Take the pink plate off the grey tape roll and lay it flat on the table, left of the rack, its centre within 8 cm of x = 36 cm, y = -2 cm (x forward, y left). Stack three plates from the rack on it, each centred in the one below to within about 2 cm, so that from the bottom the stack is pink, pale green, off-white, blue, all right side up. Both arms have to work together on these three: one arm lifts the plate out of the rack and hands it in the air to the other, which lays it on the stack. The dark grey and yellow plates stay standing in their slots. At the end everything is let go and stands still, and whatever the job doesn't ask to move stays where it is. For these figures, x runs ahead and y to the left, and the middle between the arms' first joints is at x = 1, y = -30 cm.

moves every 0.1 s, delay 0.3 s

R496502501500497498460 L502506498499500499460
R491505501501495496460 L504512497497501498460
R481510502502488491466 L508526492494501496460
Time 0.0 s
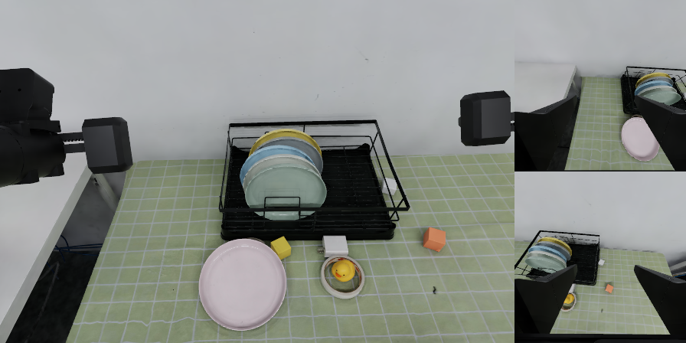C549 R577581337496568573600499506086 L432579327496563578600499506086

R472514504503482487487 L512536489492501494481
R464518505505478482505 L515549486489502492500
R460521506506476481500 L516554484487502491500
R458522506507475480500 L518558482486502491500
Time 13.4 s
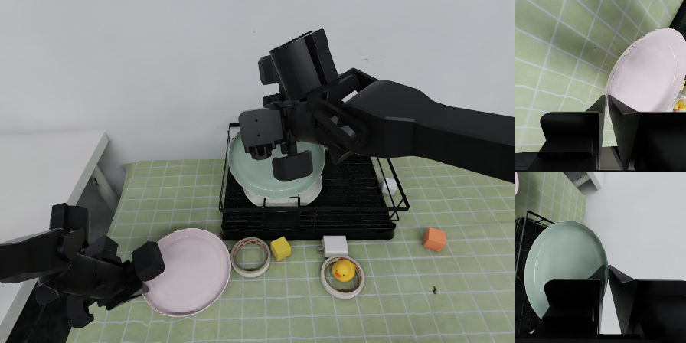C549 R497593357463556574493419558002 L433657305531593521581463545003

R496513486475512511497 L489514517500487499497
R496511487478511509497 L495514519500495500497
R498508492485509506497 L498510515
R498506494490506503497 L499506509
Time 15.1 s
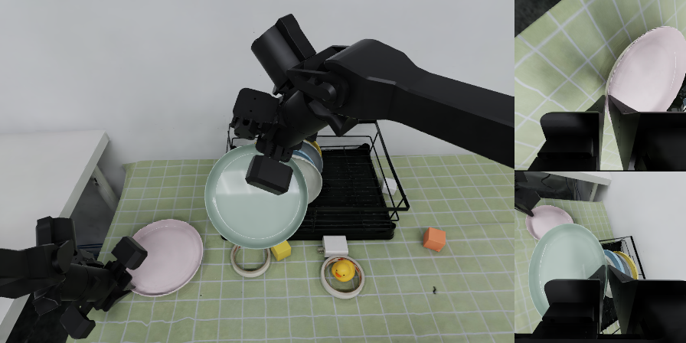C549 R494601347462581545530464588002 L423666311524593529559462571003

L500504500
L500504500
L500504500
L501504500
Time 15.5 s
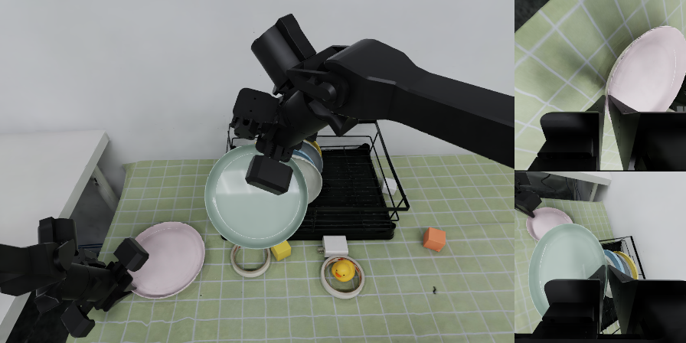C549 R494601347462581545530464588002 L423667311525593528562463569003

L501503499
L500504499
L500504500
L501503500
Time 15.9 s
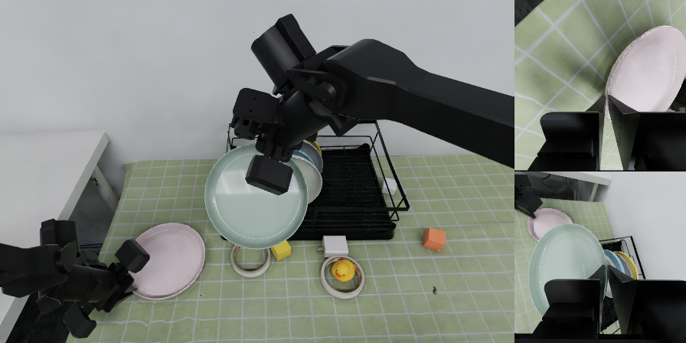C549 R494601347462581545530464588002 L423669311525593528562463569003

L501503500
L500505499
L500500500
L500500500
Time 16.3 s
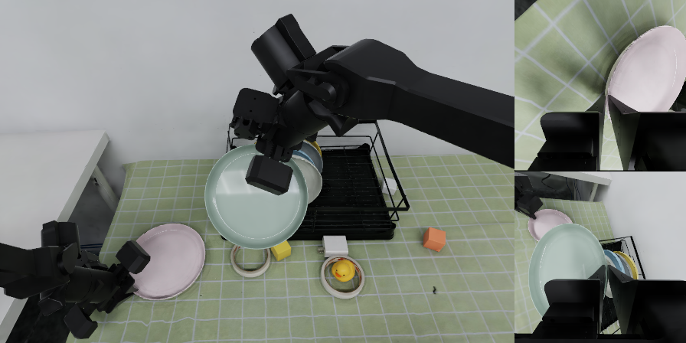C549 R494601347462581545530464588002 L423670311525593528562462569003

hold
L500500499
hold
hold
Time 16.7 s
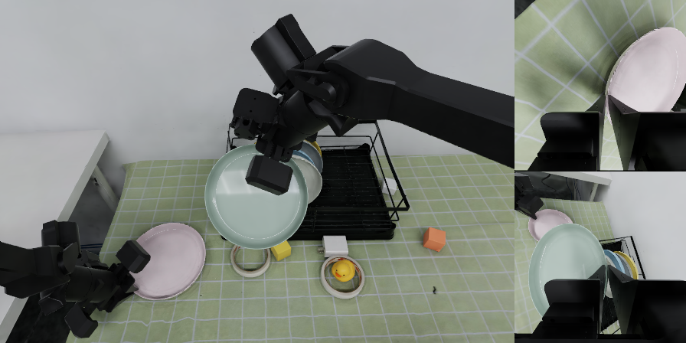C549 R494601347462581545530464589002 L423670312526592528562462569003

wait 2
L500498499501500500514
L499497498500500500514
L498493497500500500513
L497489498
L497484497
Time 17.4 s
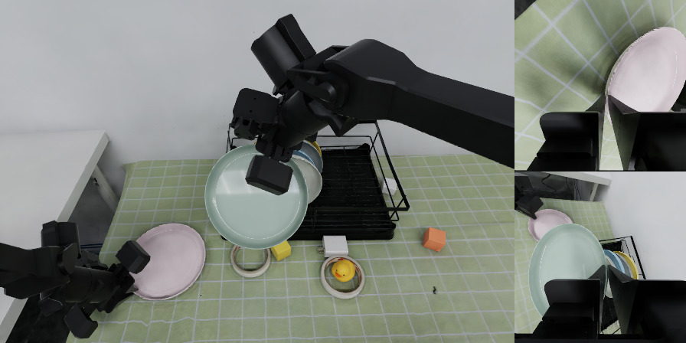C549 R494601347462581545530464589002 L423670311525592528562462569012

L498481495501500501500
L510473495503500504500
L521468495505500507500
L535465497510500509500
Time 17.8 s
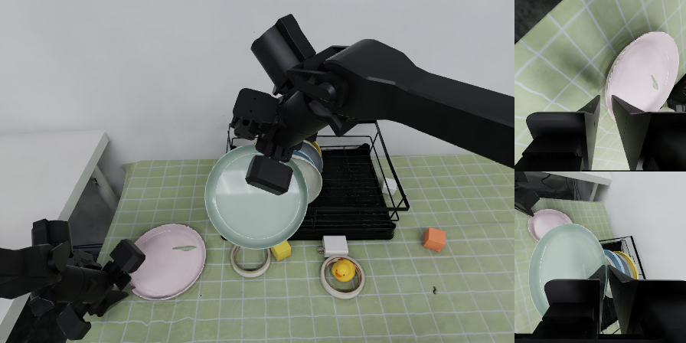C549 R494601347462581545530464589002 L422665310525593528562462569016

L543463499514500509500
L548462500517500505500
L548462500519500502500
L548463500520500497500
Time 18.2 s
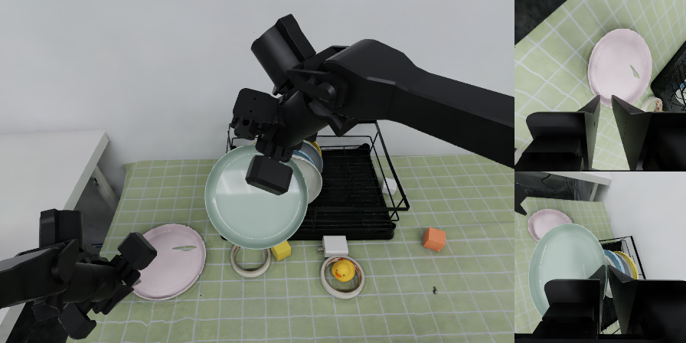C549 R494601347462581545530464589002 L432652308516591537566462564016

L548462500520499494500
L549462499520499488500
L548462499520498485500
L542468499516499483500
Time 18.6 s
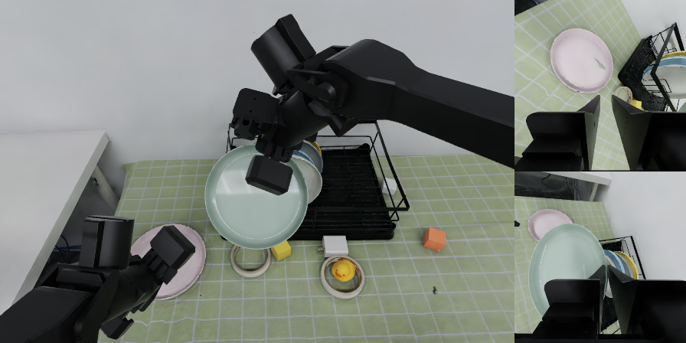C549 R494601347462581545530464589002 L452638308515579559567448553016

L535472500512498484500
L523481500508499488500
L515487500505499493500
L506495500502500497500
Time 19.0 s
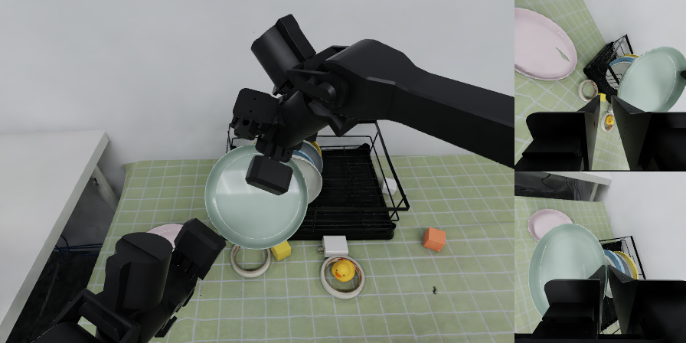C549 R494601347462581545530464589002 L470624308527558577553425539016

L502497500
hold
hold
hold
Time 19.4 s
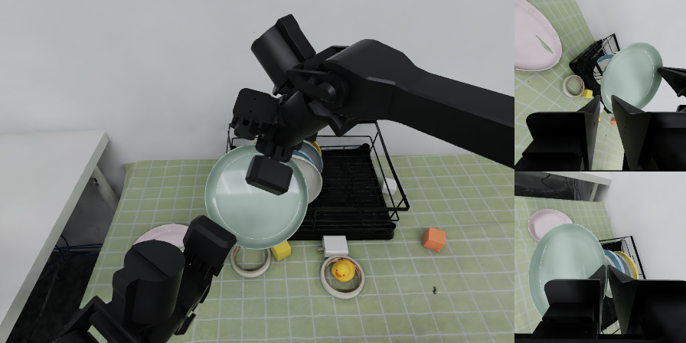C549 R494601347462581545530464589002 L475620308531551580546418535016

hold
L502503504500500500519
L503506508500500500519
L506512515501500500508
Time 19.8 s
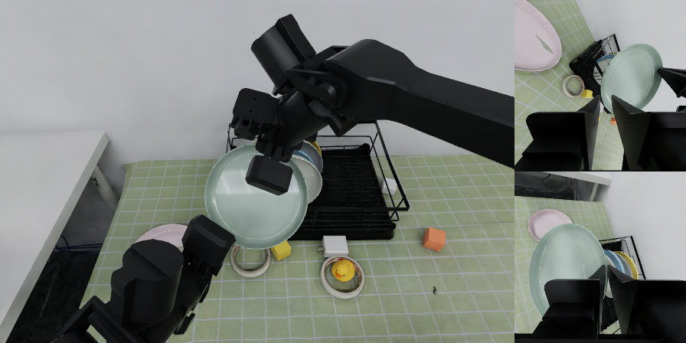C549 R494601347462581545530464589002 L475620308531551580546418535016

L508516520
L507515519
L506512517501500501500
L504508511
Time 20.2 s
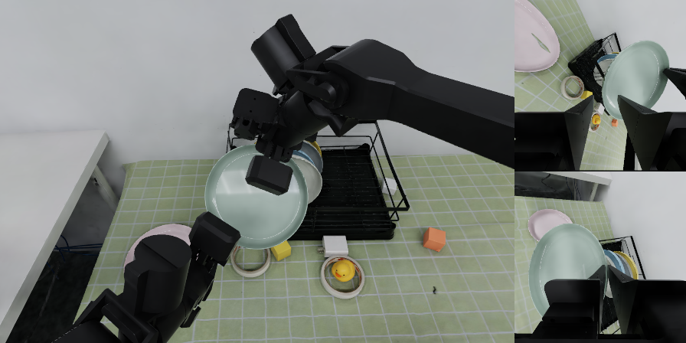C549 R494601347462581545530464589002 L476623312531551580546418534035

L503505507
L502502504
L501500502
hold
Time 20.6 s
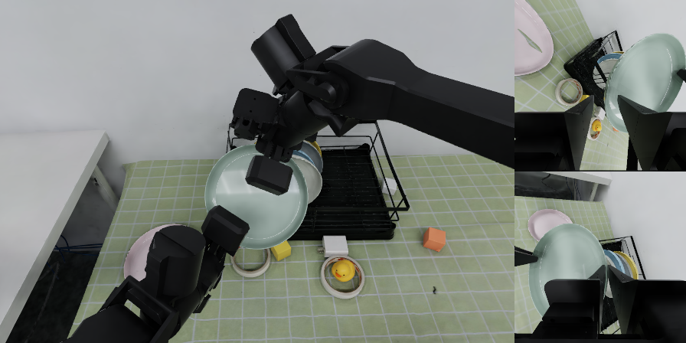C549 R494601347462581545530464589002 L479628318530550581547418533035

hold
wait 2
L500500500500500500464
L500499500500500500464
L500500500500500500479
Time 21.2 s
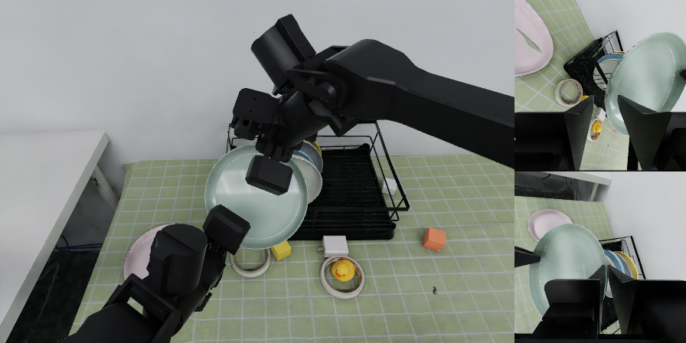C549 R494601347462581545530464589002 L479628319530550581547418533035

hold
hold
hold
hold
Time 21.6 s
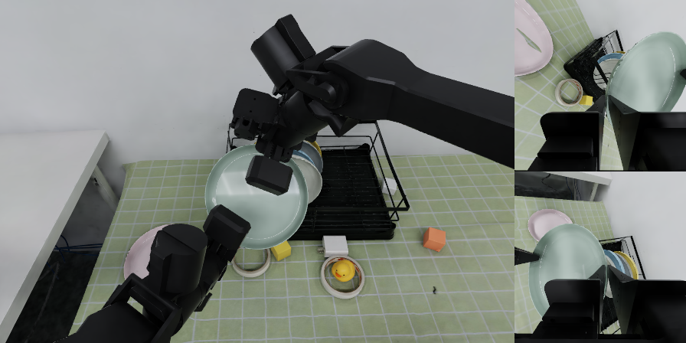C549 R494601347462581545530464589002 L479628319530550581547418533003

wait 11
R500500500500500500534
R500500500500500500534
R500500500500500500527
R500501500500500500505
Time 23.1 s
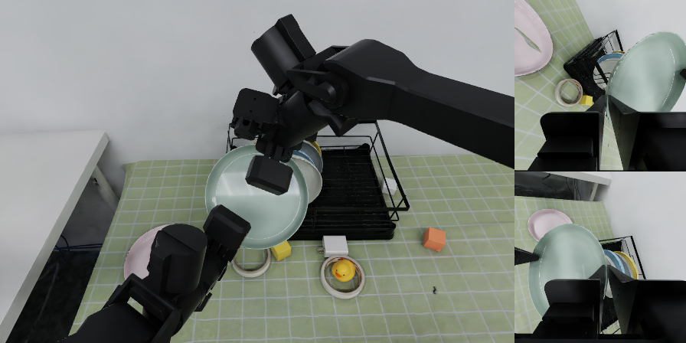C549 R494601347462581545530464589006 L479628319531550581547418533003

hold
hold
hold
hold
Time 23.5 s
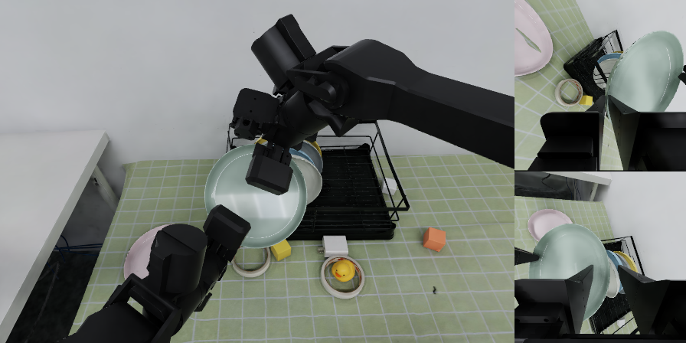C549 R494601347462581545530464589037 L479628319531550581547418533003

R502496498
R503493497
R506489493 L492500499497501504497
R508485490 L483500498494501507497
R509492494505497498500 L463501496488501513497
R507501499509494496500 L449501494482501517497
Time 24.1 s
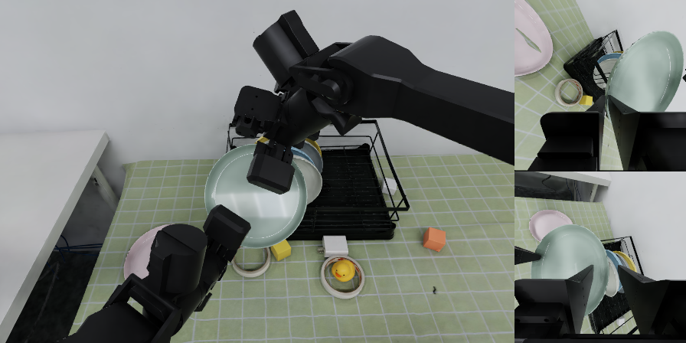C549 R495599346462580545530464588036 L478628319530551581547419534003

R505517507516490492500 L440501492478501516497
R504525512521488490500 L439499491476501512497
R504530514524487487500 L438504492476499505497
R504531514523488486500 L439509492476498501497
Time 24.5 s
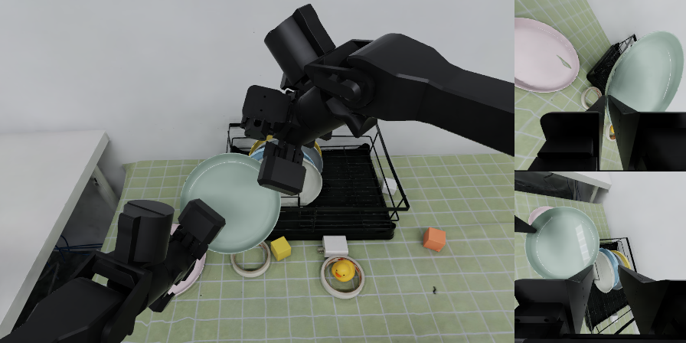C549 R498597345461578550524456587036 L462629317520570568561437547003

R504529514523489486500 L442524492479497495497
R504529514523490485500 L446535493482496491497
R504525512519492487500 L462546494488497492497
R504522511516494488500 L477548498494498495497
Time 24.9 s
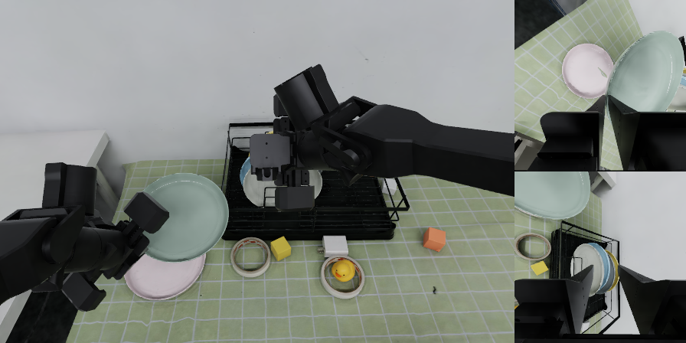C549 R500608350463565566499429570036 L437631313514590542563459566003

R502515507510497492500 L492546499498499497497
R501510504506499495500 L498540500
R501505502503500498500 L501527500
R501503501 L501517499
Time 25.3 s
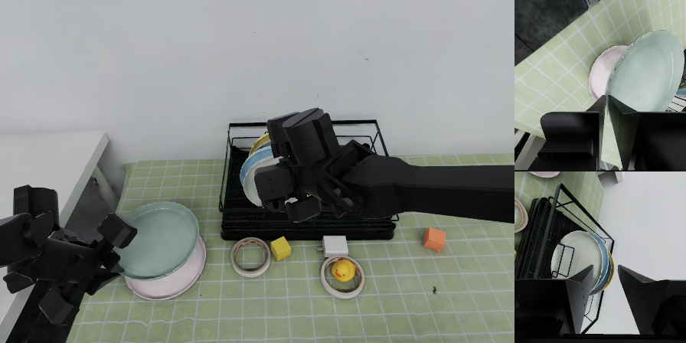C549 R501617355465553577479415549036 L424649311521593529557464574003

L500507500
L500503500
hold
hold
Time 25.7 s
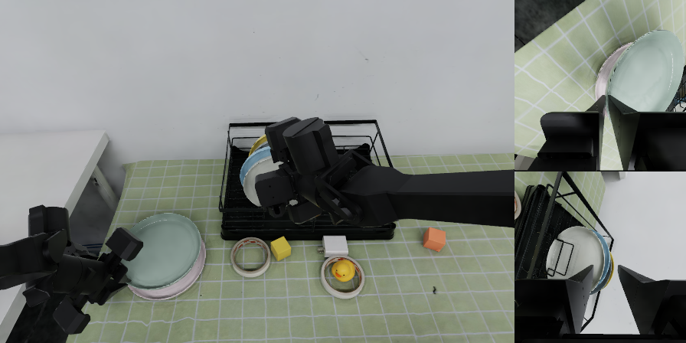C549 R502619356466551579476414545036 L423659311522593530556463574003

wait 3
R498502504 L500502499500501500497
R496504508 L500505499
R493509515499500500500 L500509500501503500497
R491512520 L500512499501504500497
R492512520 L500510499501504501497
